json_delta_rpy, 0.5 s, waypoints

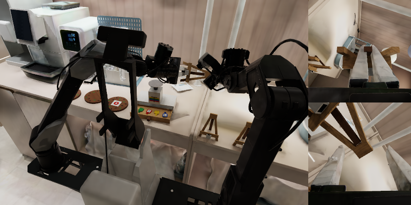R 422 -194 285, 83 41 -38, 55 -56 61, 70. L 422 -93 277, 79 -51 -35, 41 1 91, 12. Camera -317 -201 652, 76 26 -59, 32 -95 0

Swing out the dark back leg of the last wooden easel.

{"right": {"position": {"x": 4.0, "y": -3.4, "z": -5.5}, "rotation": {"roll": 54.7, "pitch": 32.7, "yaw": -0.8}}, "left": {"rotation": {"roll": -0.6, "pitch": -0.1, "yaw": -0.4}, "grip": 0.00}}
